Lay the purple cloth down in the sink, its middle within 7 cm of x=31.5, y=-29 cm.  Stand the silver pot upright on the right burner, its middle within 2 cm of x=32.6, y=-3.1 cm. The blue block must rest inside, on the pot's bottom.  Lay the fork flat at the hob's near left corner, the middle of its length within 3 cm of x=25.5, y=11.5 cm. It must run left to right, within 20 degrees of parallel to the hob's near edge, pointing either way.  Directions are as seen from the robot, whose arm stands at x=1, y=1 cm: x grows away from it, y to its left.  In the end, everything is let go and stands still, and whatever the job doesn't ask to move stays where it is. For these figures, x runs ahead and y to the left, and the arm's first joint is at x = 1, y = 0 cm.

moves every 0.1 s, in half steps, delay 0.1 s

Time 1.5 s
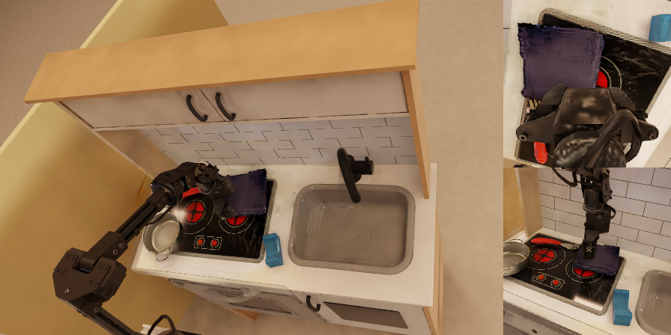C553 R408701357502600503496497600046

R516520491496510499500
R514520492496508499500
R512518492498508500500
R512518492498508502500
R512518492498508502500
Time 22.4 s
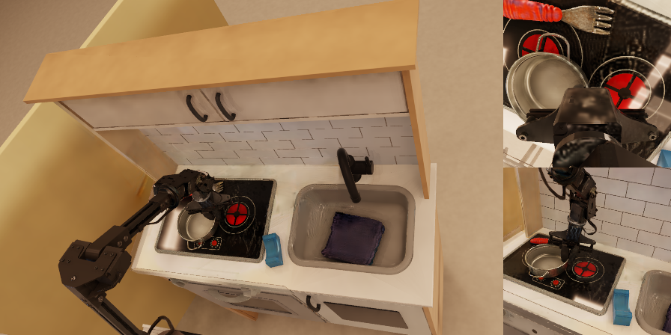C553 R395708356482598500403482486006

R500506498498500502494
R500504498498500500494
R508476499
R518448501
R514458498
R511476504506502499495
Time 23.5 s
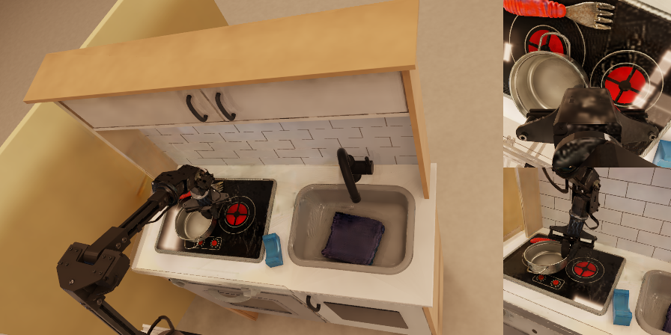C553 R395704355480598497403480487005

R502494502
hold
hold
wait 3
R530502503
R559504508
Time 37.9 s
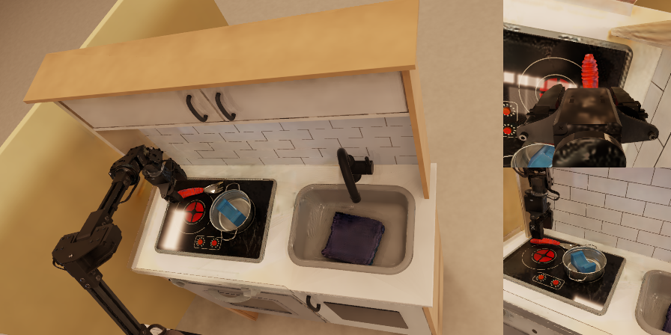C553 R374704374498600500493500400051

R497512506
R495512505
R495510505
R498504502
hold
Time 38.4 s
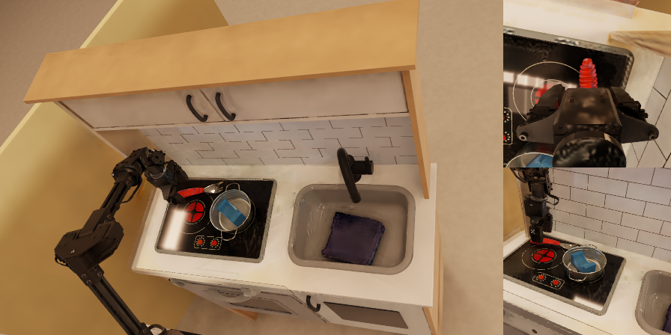C553 R373707375498600500494500400051

hold
R499498504
R499498504
hold
R500520500
R500536502
R500532498
R501520496
R501510496
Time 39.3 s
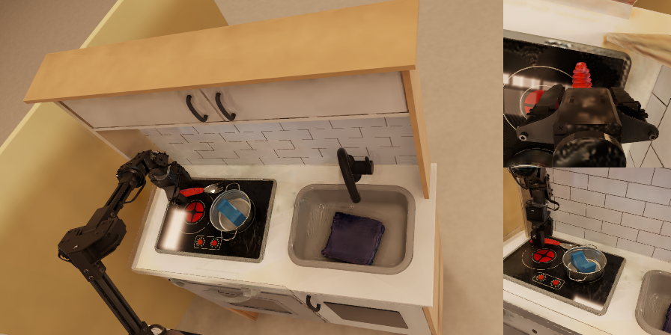C553 R373711376498600503494502400051

R500506498498500500460
R500504498498500500460
R500502498498500500462
R500502498498500500480
R500502498498500500480
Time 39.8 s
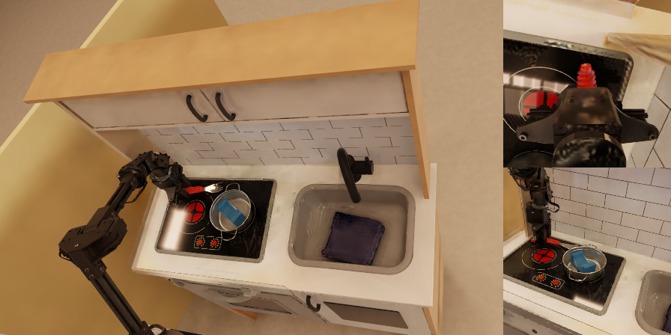C553 R373712376498600502494502400020

R500500500500500500480
R495472493
R491446482
R492456488
R496472501
R500490500
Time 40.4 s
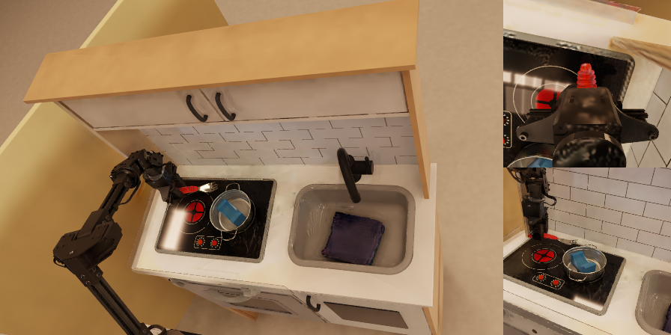C553 R372707374498600501495501400020

R500492500
R500492500
R500492500
R500494500
hold
hold
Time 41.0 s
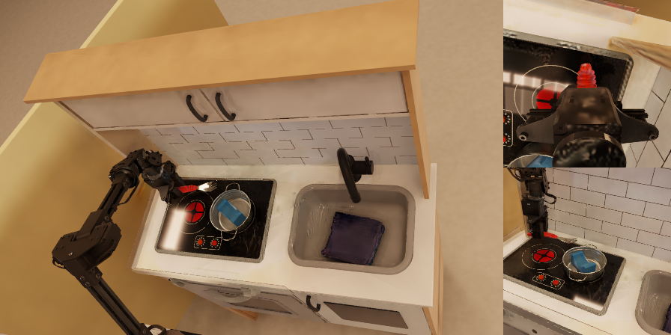C553 R372706374498600502495502400020

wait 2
R499482496
R497464491
R491466482502504500490
R483478471502506500490
R474492451500510500490
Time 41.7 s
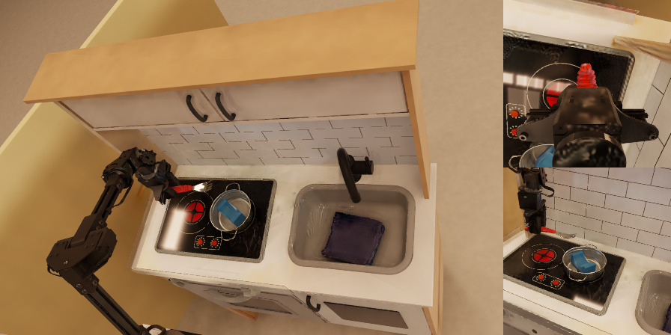C553 R371701370499600501492501400020

R468500441502514500490
R466502441502512500490
R464504439502510500490
R465506443504510501490
R473504459504506501490
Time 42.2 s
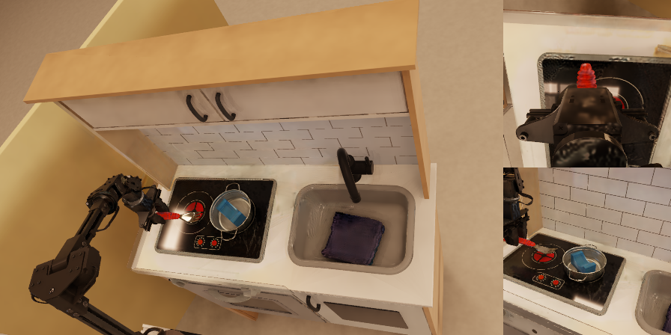C553 R363702354499600499477499403020

R481512472502504500490
R486522477
R490516486
R495518495
R496522499
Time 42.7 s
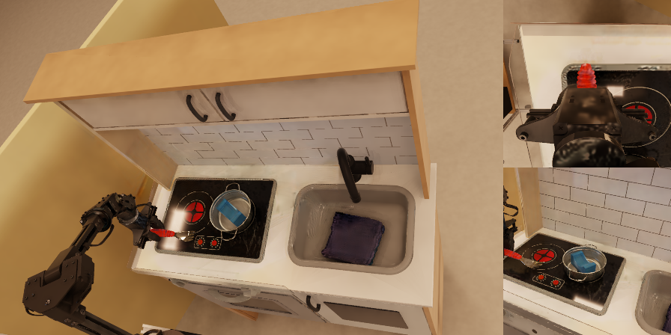C553 R360705349499600501476500403020

R498526498
R498522498
R499524496
R498522498
R498522498
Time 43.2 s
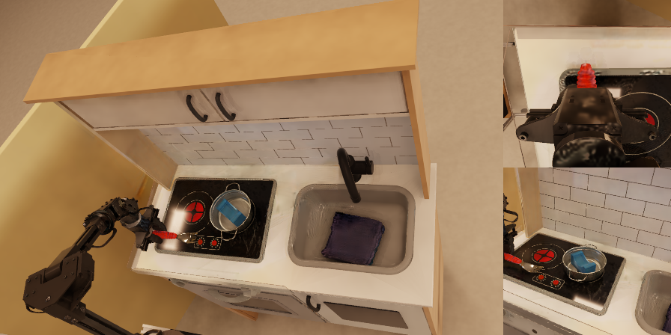C553 R359709349499600502475501403020

R498518498
R500514498
R500514500
R500512500500500500514
R500510500500500500514
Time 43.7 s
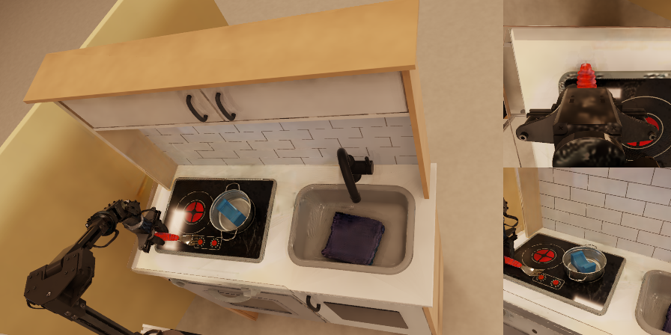C553 R359711349499600502475501403021

R500506500500500500512
R500506500
R500506500
R500506498
R500504498
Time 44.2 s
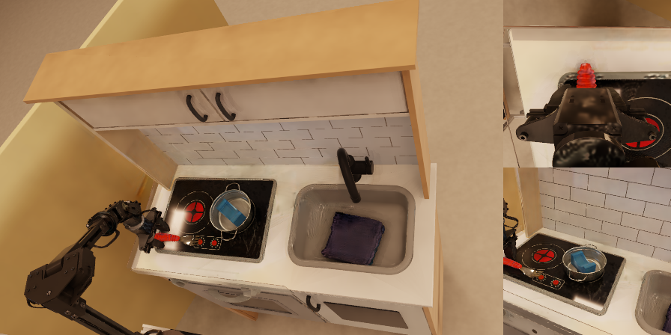C553 R359712349498600502475502403033

hold
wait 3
R500456500
R500412502
R497430506
R494464511508500503500
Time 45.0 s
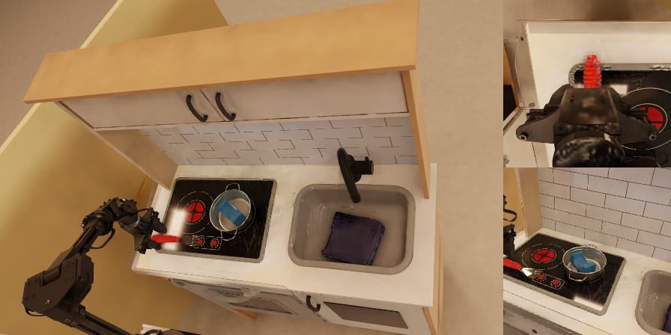C553 R360703348499600500475500403033

R497488504
R500492502
R497492504
R500494502
R500496502
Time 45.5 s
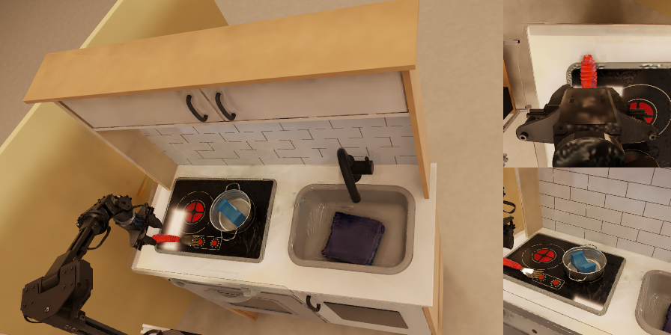C553 R360703348499600500475500403033

R498496502
R498496502
hold
hold
hold
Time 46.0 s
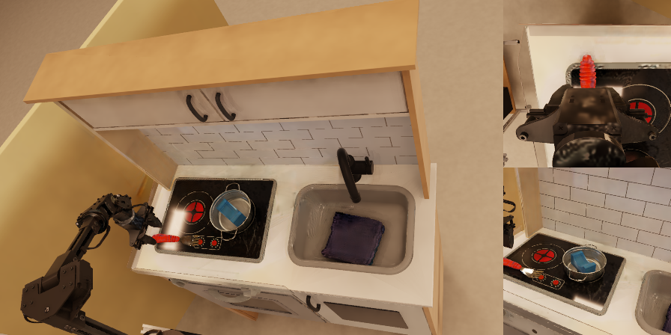C553 R360702348499600500475500403033

hold
hold
hold
hold
hold
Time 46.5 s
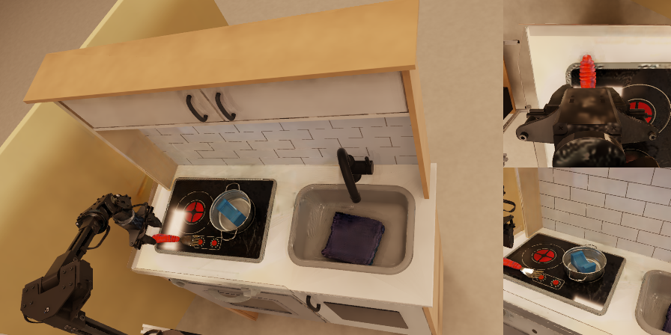C553 R360702348499600500475500403033

hold
hold
hold
hold
hold
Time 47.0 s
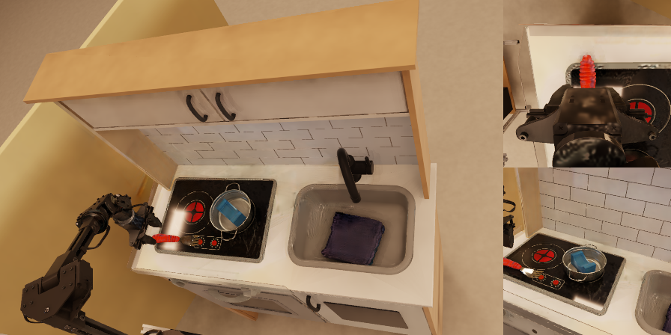C553 R360702348499600500475500403033

done
